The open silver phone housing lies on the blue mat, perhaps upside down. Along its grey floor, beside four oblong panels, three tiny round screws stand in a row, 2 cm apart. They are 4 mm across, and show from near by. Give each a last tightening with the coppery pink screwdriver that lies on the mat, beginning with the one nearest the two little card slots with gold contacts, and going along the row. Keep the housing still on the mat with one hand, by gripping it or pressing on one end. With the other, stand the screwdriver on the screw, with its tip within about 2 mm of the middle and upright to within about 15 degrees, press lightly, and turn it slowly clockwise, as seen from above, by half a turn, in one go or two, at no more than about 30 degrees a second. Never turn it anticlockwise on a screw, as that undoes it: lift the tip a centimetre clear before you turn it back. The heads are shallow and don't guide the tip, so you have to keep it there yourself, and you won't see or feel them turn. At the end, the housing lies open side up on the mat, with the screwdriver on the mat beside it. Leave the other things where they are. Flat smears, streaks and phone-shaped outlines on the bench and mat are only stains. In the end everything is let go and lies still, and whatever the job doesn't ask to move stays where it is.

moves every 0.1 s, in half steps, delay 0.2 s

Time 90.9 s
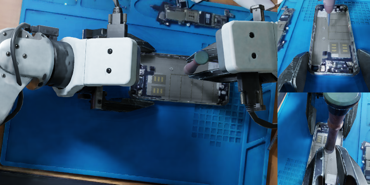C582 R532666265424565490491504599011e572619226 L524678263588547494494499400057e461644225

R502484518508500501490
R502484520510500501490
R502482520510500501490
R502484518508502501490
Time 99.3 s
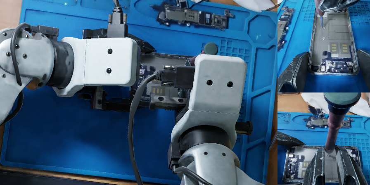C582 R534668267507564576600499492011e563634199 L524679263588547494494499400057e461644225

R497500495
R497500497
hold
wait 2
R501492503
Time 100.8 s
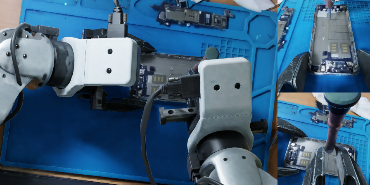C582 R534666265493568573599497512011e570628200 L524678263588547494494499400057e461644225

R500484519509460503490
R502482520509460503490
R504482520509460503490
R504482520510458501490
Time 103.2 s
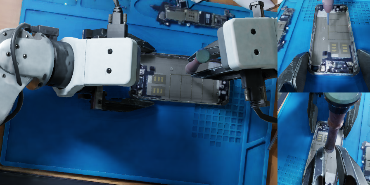C582 R532667264425565487488505599011e571620228 L524678263588547494494499400057e461644225

R502482520510500501490
R502482520510500501490
R502484518508500503490
R502488513506500502490
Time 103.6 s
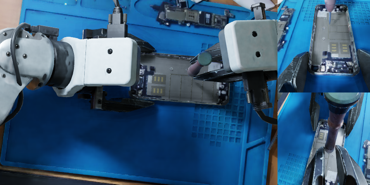C582 R533666265425565488487504599011e571620228 L524678263588547494494499400057e461644225

R502494507
R499496504
R497496503
hold
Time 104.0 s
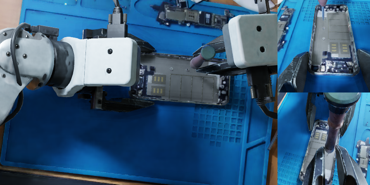C582 R533665266425565489487501599011e571619228 L524678263588547494494499400057e461644225

hold
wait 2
R500508500
R501514498
R503518499
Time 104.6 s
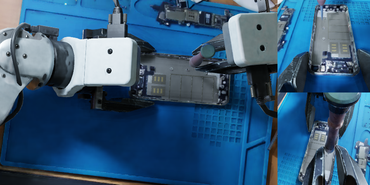C582 R533665266424565490487501599011e571619228 L524678263588547494494499400057e461644225

R501518496
R501520496
R499516496
R503516492
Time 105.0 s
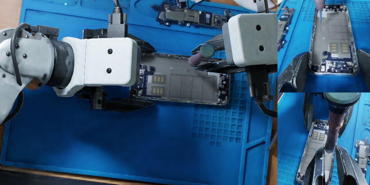C582 R533667267424564491488500599011e570620229 L524678263588547494494499400057e461644225

R504514489e504494501
R504514489e504492501
R501510490
R500506494
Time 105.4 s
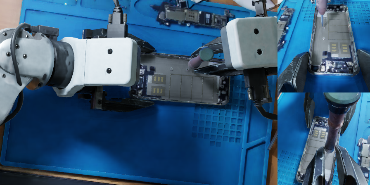C582 R533668266425565490487500599011e570621229 L524678263588547494494499400057e461644225

R501504496
R503504497
R501504496
R503504497
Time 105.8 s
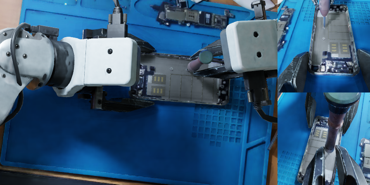C582 R533668266424564490487500599011e570620229 L524678263588547494494499400057e461644225

R501504496
R501504496
R501504498
R501504498
R503504499
R503502499
R501502498
R500502500500510500490
R502502501500520500490
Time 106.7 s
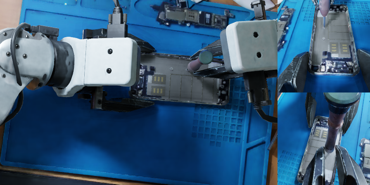C582 R533668266424564490487500599011e570620229 L524679263588547494494499400057e461644225

R502502501498528499490
R502502501498530499490
R502502501498530499490
R502502501498528499490
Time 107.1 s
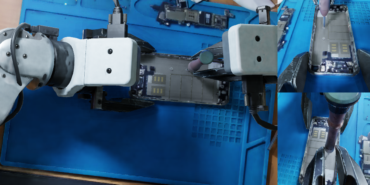C582 R533668266424564498497500600011e573619226 L524679263588547494494499400057e461644225

R502502501498528499490
R502502501498530499490
R502502501498530499490
R502502501498530499490
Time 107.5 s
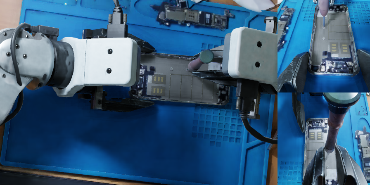C582 R533668266425564513516499599011e576617220 L524679263588547494494499400057e461644225

R502502501498528499490
R502502501498530499490
R502502501498530499490
R503502499498530499490
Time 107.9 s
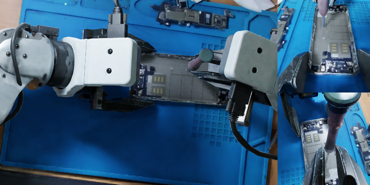C582 R533668266427564524530499595011e577615217 L524679263588547494494499400057e461644225

R504502499498528499490
R504502499498528499490
R503502499498530499490
R503502499498530499490
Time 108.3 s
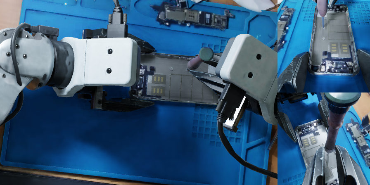C582 R533668266433564537548499588011e579614213 L524679263588547494494499400057e461644225

R503502497498530499490
R503502497498528499490e499508477
R503502497496528499490e498510476
R503502499498528499490
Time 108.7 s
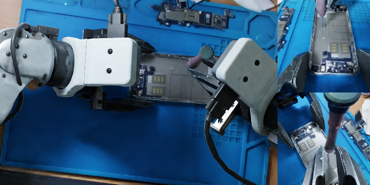C582 R533668267440564547561499579011e579614210 L524679263588547494494499400057e461644225

R503502497498528499490
R503502497498528499490
R503502497496528499490
R501502496497528501490
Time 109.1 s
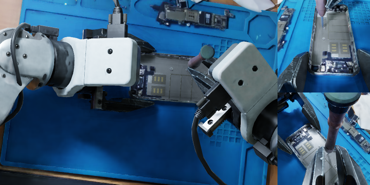C582 R534668267450564558575499566011e578616206 L524679263588547494494499400057e461644225

R502502494497528501490
R500502494497528501490
R500502494498528499490
R500502494498528499490
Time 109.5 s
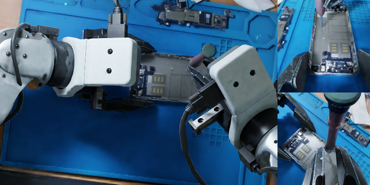C582 R534668267459564565584499554011e577617205 L524679263588547494494499400057e461644225

R500502494497528501490
R498502493497528501490
R499502491497528501490
R499502491497526501490
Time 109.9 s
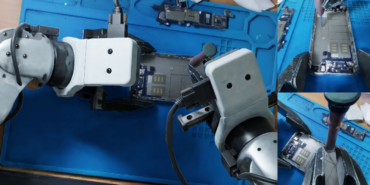C582 R534668267471564571592499539011e576621203 L524679263588547494494499400057e461644225

R497502490497526501490
R496502492497526501490
R495502490497526501490
R495502490497526501490
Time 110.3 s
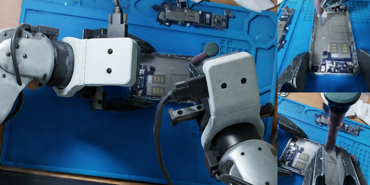C582 R535668267484564575597499522011e573625201 L524679263588547494494499400057e461644225

R494502492497526501490
R494502492497526501490
R494502492497526501490e464532488
R494502492497524501490e462530487
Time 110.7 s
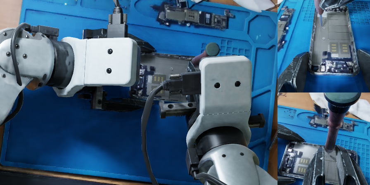C582 R535668267497564577600498505011e568630200 L524679263588547494494499400057e461644225

R494502492497514501490
R499502491
R497502490
R496500492
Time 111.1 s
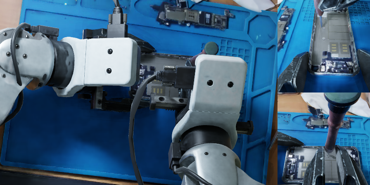C582 R534668267507564576600499492011e563634199 L524679263588547494494499400057e461644225

R496500492
R494500492
R496500494
R495500496
R496500499
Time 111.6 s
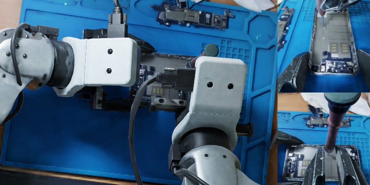C582 R534668267507565576600499492011e563634199 L524679263588547494494499400057e461644225

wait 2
R499494502
R501486504
R501476504
R504464508
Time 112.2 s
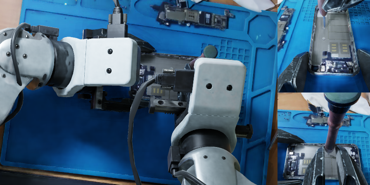C582 R534668266506566575600499493011e563634199 L524679263588547494494499400057e461644225

R504466512504486501490
R504478512506470502490
R505486510506460502490
R501486511505458504490
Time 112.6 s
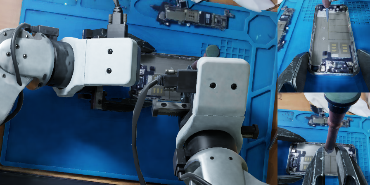C582 R534666265503567574600498498011e566632200 L524679263588547494494499400057e461644225

R504486514508458503490
R508486515508458503490
R509486516508458503490
R509484518508458503490
